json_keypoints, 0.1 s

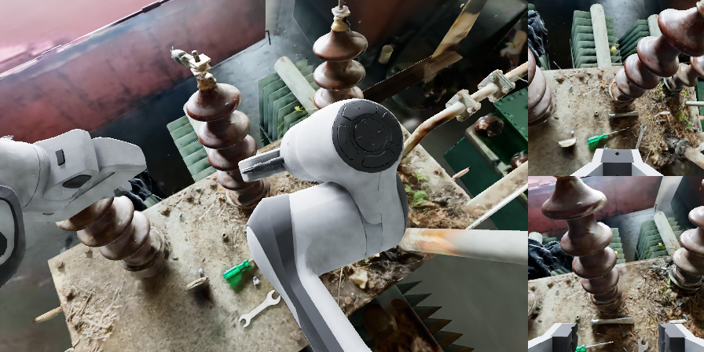R 460 -134 469, 41 15 -90, 26 -97 -4, 56. L 419 169 486, 21 -38 -90, 23 -88 42, 0. Camera 211 -71 953, 41 -2 -91, -10 -100 -2
{"right": {"points": [410.8, -151.6, 576.7, 450.7, -96.8, 470.5, 470.2, -170.4, 467.2]}, "left": {"points": [393.5, 214.3, 594.6, 421.2, 160.2, 490.6, 416.6, 177.8, 482.2]}}

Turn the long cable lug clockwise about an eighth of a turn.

{"right": {"points": [439.4, -128.0, 588.5, 480.7, -67.2, 486.3, 504.5, -139.3, 481.3]}, "left": {"points": [433.9, 206.6, 602.7, 463.6, 145.1, 503.6, 457.9, 161.5, 493.7]}}
